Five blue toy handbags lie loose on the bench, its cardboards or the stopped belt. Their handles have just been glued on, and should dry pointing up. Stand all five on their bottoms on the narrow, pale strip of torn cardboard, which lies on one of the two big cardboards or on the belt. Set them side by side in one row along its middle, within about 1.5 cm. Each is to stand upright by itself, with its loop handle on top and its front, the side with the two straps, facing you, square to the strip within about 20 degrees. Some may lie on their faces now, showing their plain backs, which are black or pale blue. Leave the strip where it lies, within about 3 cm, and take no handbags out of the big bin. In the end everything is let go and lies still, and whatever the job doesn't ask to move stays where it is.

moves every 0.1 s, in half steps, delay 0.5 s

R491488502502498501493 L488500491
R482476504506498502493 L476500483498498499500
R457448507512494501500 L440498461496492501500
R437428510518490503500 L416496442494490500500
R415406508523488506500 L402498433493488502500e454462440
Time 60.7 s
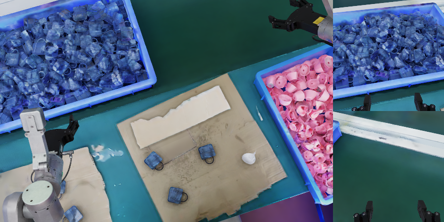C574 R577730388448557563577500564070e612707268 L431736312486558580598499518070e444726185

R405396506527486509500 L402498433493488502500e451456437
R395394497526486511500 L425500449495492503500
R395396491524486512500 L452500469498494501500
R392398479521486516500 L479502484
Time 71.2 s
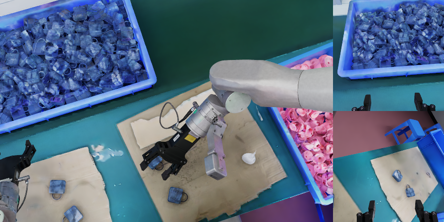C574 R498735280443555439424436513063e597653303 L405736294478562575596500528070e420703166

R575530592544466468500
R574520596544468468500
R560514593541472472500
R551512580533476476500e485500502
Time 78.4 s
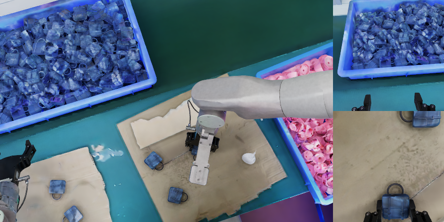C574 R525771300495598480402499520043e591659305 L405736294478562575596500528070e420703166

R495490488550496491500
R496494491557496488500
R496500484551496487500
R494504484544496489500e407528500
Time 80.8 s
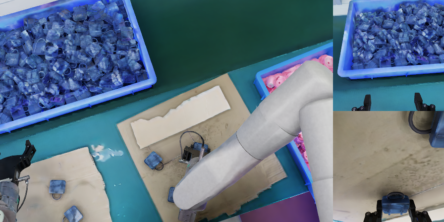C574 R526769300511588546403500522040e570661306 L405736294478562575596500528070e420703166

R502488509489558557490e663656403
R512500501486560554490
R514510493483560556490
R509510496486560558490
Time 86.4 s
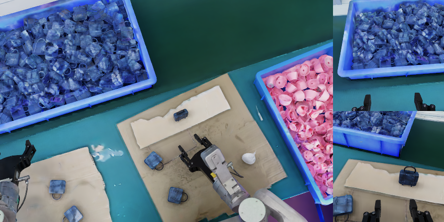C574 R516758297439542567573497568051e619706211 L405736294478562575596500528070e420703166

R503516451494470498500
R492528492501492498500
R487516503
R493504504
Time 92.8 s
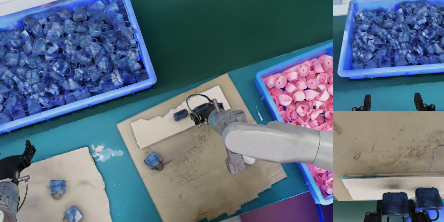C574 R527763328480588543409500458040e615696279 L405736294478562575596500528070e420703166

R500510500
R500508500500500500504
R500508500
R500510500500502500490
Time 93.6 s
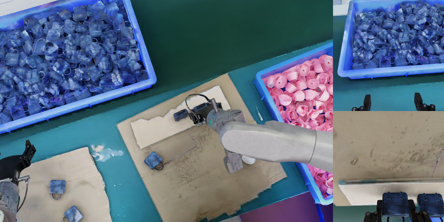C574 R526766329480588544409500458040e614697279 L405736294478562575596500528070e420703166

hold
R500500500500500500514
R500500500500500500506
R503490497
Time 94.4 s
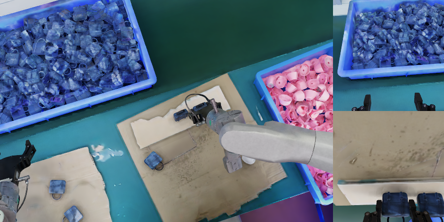C574 R526766329480588544409500459048e614697279 L405736294478562575596500528070e420703166

R422466427501478513500
R412480410499474510518
R415486401498474508518e459518516
R424488395498474501512e449518520
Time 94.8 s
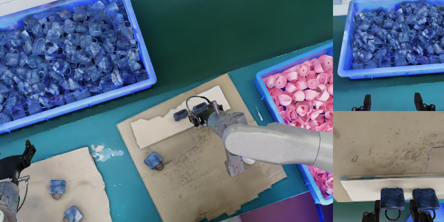C574 R526759324478588543410498457046e615696279 L405736294478562575596500528070e420703166

R430486397501472496500
R442498408503474490500
R457510420504478486500
R472518459502488492500e450462557
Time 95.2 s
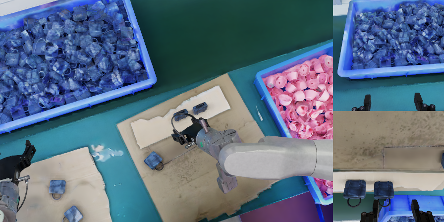C574 R510754307466586538418492444061e610699280 L405736294478562575596500528070e420703166

R486516507507494498500
R493510517
R499504504
hold
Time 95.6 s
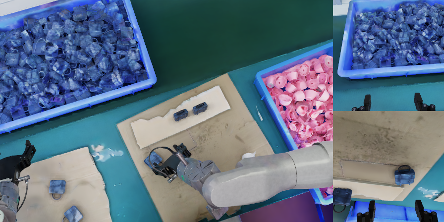C574 R500756287466589531428497431063e600701284 L405736294478562575596500528070e420703166

hold
hold
hold
R495506505
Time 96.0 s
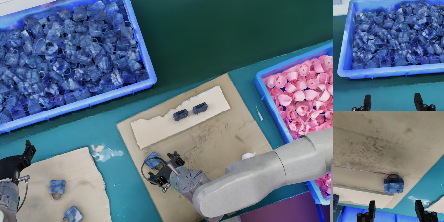C574 R498758288467589532430499429063e595698289 L405736294478562575596500528070e420703166

R494514507
R491530512500498500500
R486544515500494500500e489492511
R485550517e483492510
R484546523
R488534515501500498491
R494524509501500498491
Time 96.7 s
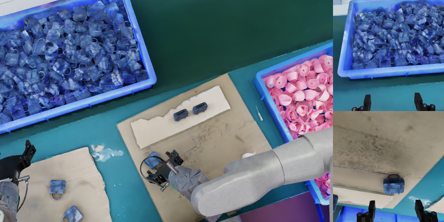C574 R496760289465588533430499428063e594698289 L405736294478562575596500528070e420703166

R497512503500500500472
R501506498498500499477
R501504498498500499486
R501504498500500500493
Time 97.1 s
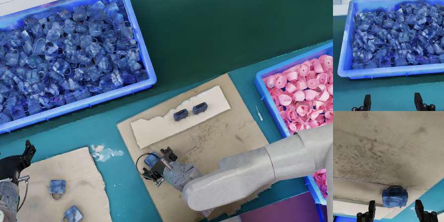C574 R493769292465588532432500427061e592698290 L405736294478562575596500528070e420703166

R501502498500500500493
R502502499498500499493
R502502499
hold
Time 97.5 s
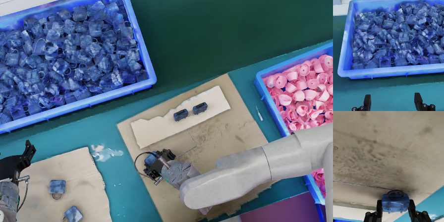C574 R493770293465588532432500427040e591698290 L405736294478562575596500528070e420703166

hold
hold
hold
R502488499
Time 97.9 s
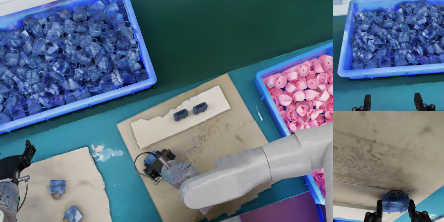C574 R493770293465588532432499427040e591698290 L405736294478562575596500528070e420703166

R502474499
R504464499485512500490
R506462500471524501490
R511472499457534499504
R515486498445542498500e510476515
R518494501442546499500e514472516
R518492509445546498500
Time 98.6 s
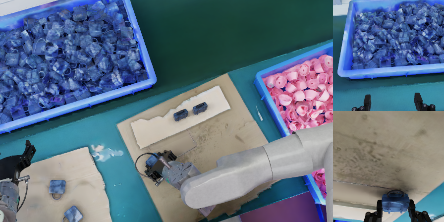C574 R494768291467591527429495429040e592697290 L405736294478562575596500528070e420703166

R519492505443546497500
R520496501443546497500
R523500498441544495500e522484502
R526502497441544495500e522482504
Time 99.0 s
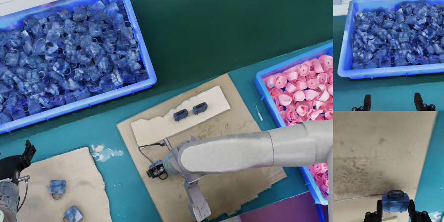C574 R497765286472596497413474458040e594696291 L405736294478562575596500528070e420703166

R526500505444544493500
R525502500441544495500
R524504496441544495500
R525504492441544495500e525506484
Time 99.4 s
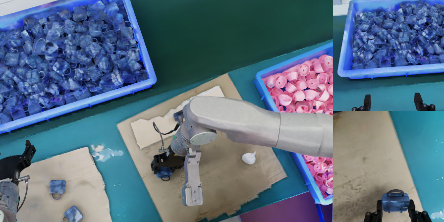C574 R501763282468587463406466502040e598694291 L405736294478562575596500528070e420703166

R523506492445540496500e522504487
R524512496454534494500
R515524498474518495500
R509534498492504498500
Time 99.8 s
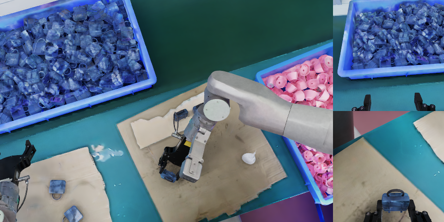C574 R505762281454566441413479544040e602694289 L405736294478562575596500528070e420703166

R499518498
R499506496e496494507
Re498492508
R499498504
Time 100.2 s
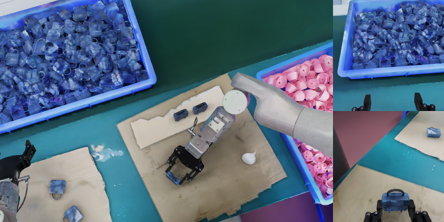C574 R508764280441547435426500567040e605696286 L405736294478562575596500528070e420703166

R498496506
R499498504
hold
hold
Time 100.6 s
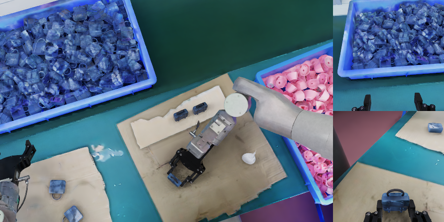C574 R508766279441546434425501567040e604697286 L405736294478562575596500528070e420703166

hold
hold
R501502498
R503506497
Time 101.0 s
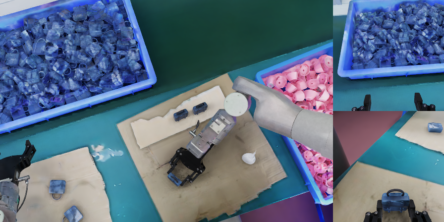C574 R508766280441547434425500567040e604696286 L405736294478562575596500528070e420703166

R502508499
R501510498
R501512496e495490511
R501514496e493488512
R501512502
R497510503
R500500500
R500500500500500500500
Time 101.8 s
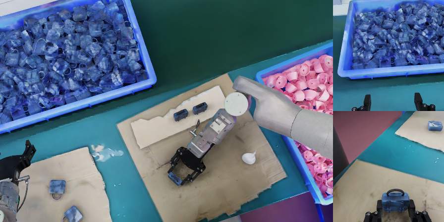C574 R508768279441546434425500567040e604696287 L405736294478562575596500528070e420703166

hold
hold
hold
hold
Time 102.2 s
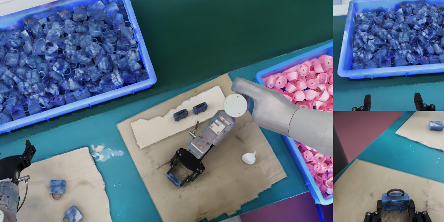C574 R508768280441546434425500567040e603695288 L405736294478562575596500528070e420703166

R500500500500500500518
R500500500500500500518
R501498498503500495513
R501498498508500492500
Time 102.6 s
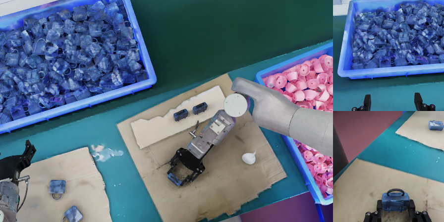C574 R508768280441546434425499566040e603695288 L405736294478562575596500528070e420703166

R498490499521500485500
R499486502529500475500e523450521
R498478499537498469500e516446525
R499480502545498464500
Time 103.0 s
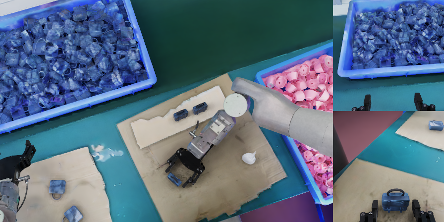C574 R508769279442548434425500567056e603694288 L405736294478562575596500528070e420703166

R494482498541496470500
R495488497536496474500
R493492496524498481500
R493492496513498489500
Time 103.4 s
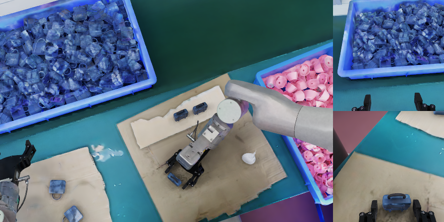C574 R509769280453570446426502567056e605688291 L405736294478562575596500528070e420703166

R496496499507498496500
R497496497
hold
hold
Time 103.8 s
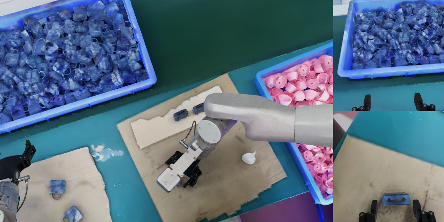C574 R509768280470589466426500567056e604683295 L405736294478562575596500528070e420703166

hold
hold
hold
hold
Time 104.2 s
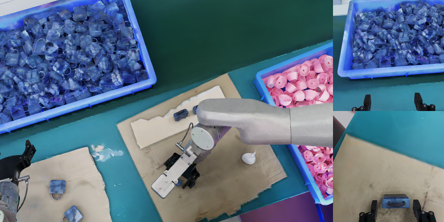C574 R508767280472591469426500567056e602682296 L405736294478562575596500528070e420703166

R497504497500498500490
R496506493500498500490
R497506495500500500479
R501504498500500500485
R501502498498500499491
R501502498498500499493
R502488499498500499493
R502474499500500500493
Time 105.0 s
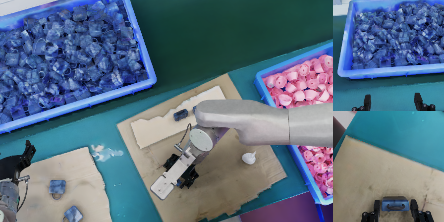C574 R507768279472591469425499566043e601682296 L405736294478562575596500528070e420703166

R509464519500520500490
R521460539500540500490
R536474559500560500504
R545486566500570500500
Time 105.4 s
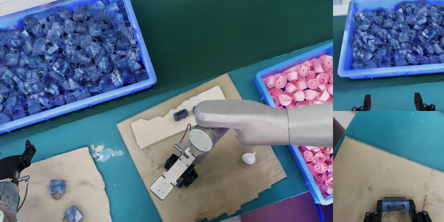C574 R507767278472591468425500566040e602682296 L405736294478562575596500528070e420703166

R552492568499574498490
R551492565498576499490
R551494565498576499504e552528437
R552496561498574499500
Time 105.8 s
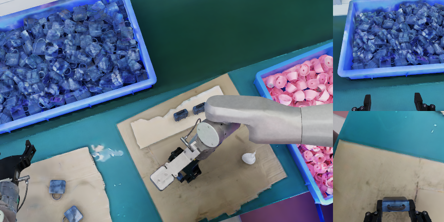C574 R510760286464591477444499583040e609681292 L405736294478562575596500528070e420703166

R551498557498574501490
R550498555496574501490
R550500555496574499504
R543498555496574501500e481568447
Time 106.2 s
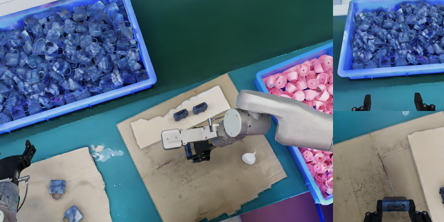C574 R519757302458591500497498600040e621684282 L405736294478562575596500528070e420703166

R541498554495576503490e472562459
R548494569498582501490
R541510565498574501504e469534492
R533528556498560501500
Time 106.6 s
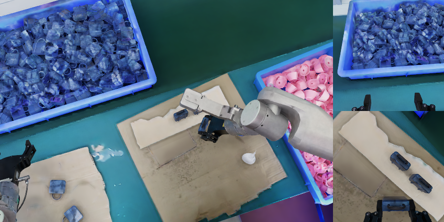C574 R530755318465591523550497587040e624693271 L405736294478562575596500528070e420703166

R514534535498528499490
R496532514498506501490e500490516
R495520503499500502504e509484515
R506504508
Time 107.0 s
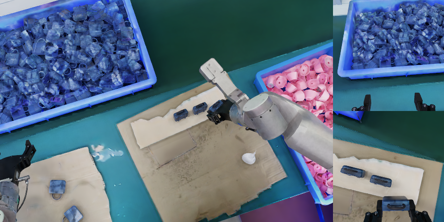C574 R538755330479590537586499552040e620703266 L405736294478562575596500528070e420703166

R503500505500502500490
hold
R501500502500500500504
hold
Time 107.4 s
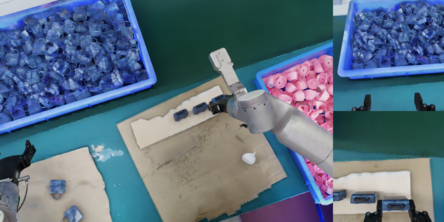C574 R539761334483591538591500541040e617704267 L405736294478562575596500528070e420703166

R502500501500500500490
hold
R500500500500500500504
hold
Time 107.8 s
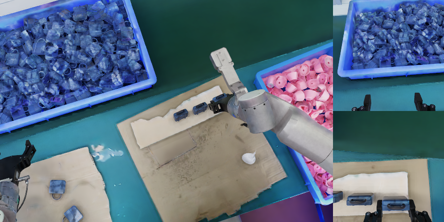C574 R539761335483591539591500541040e618704267 L405736294478562575596500528070e420703166

R500500500500500500490
R500504500
R499508502500500500504
R499512502
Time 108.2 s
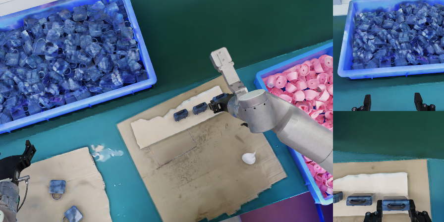C574 R539761335483591539591499541040e618703267 L405736294478562575596500528070e420703166

R498512499500498500490e507484514
R496512499e509482515
R503508505501500498504
R501508504
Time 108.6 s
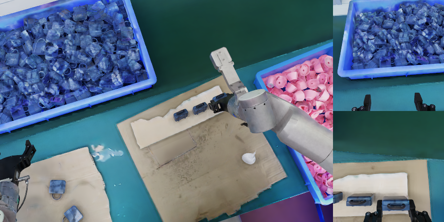C574 R539761335483591539591499541040e618703268 L405736294478562575596500528070e420703166

R499510502500500500490
R498510499
R499510498500500500504
R499510498e503492505
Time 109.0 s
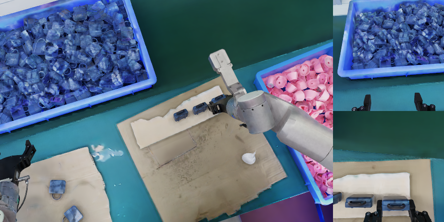C574 R539764335483591538591499542040e619702269 L405736294478562575596500528070e420703166

R499510496498500499490e504492507
R500500500500500500490
R500500500500500500504
hold
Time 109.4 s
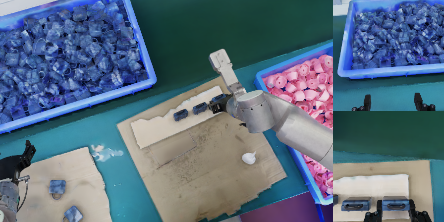C574 R539765336483591539591499541040e618701269 L405736294478562575596500528070e420703166

R501500498500500500490
R501500498500500500514 L505506491500504500482
R501500498500500500506 L511512482502506501482
R500490494 L524528457506510502488
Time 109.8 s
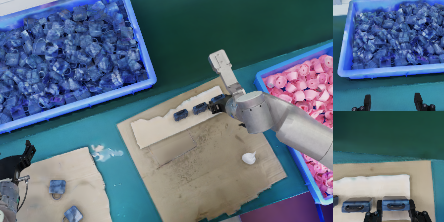C574 R538766336483591539591500541040e619701270 L405736294478562575596500528070e420703166

R502478492 L536544435508514502500
R507448488 L546566411506518500500
R511426480 L552572400508520500500
R510412484502498501518 L554578392508520500500
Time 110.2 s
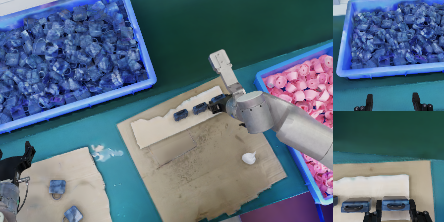C574 R539766336483590539591499541048e619700270 L406737293480562576597500526054e422701162

R509410488502498501518e527448522 L552580390506518500500
R507430496504500499512e522448525 L546574405504516499500
R507452504505500497500 L542568420504514499500
R501478502 L522552463502508499500
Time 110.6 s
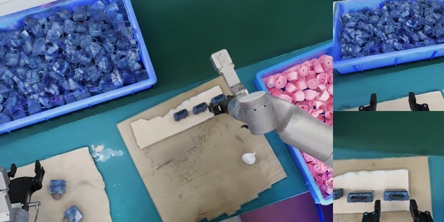C574 R540757332483591538591500541046e622697271 L415745280490553584599501512052e429692148

R499490504 L507542496
Re508478508 L501514513
Re508478508 L500502506
R503494505
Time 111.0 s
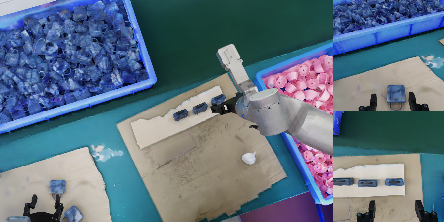C574 R541744329483591538591500541063e625690273 L425757262501547588600502498052e436685138

R501496502
hold
hold
hold
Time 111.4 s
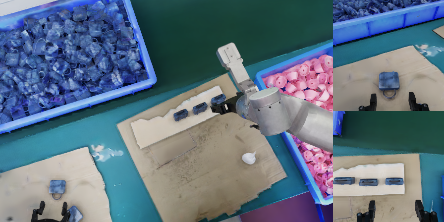C574 R541743329483591538591499541063e626688274 L426763261502547588600500497052e437686138

hold
hold
hold
hold
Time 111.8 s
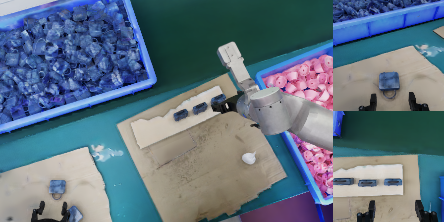C574 R541743329483591538591499542063e626687275 L426763261502547588600501497052e437686138

L498504506
L499508512
L497516526
L496522538500498500500
L496522545
L499520543
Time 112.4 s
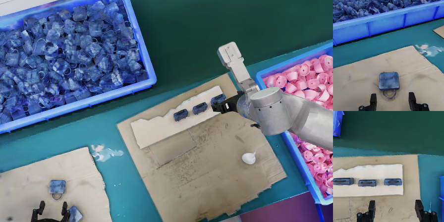C574 R541743330483591538591499541063e626687275 L426763262502547588600501497052e437688139

L499514533
L500510523
L499506510500498500481
L499502504500498500481
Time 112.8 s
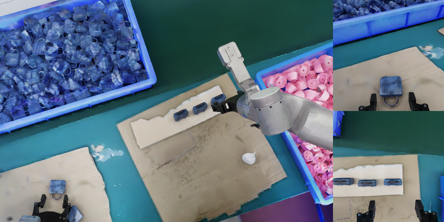C574 R541743330483591538591499541063e626687275 L426767268501547588600501498052e435693143

L500502500500500500488
L500502500500500500493
L500500500500500500493
L502500499500500500493
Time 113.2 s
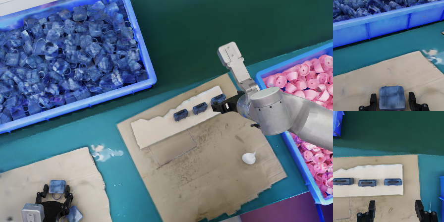C574 R541743330483591538591499541063e626687275 L425769273501547588600501498045e434697146

L502486499
L501472498
L518464511496514514490
L537464522494528530490
L559470534493542542490
L575484538489552549490
